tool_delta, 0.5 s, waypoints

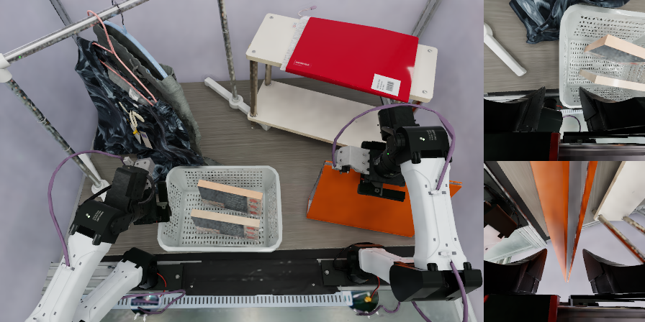R 349 708 358, 7 97 22, 20 -23 95, 79. L -258 792 312, 8 83 56, 99 -11 1, 72. Camera 961, -3 86 51, 100 3 0

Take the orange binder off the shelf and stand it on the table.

R501534403454499499501 L500500500500500500501
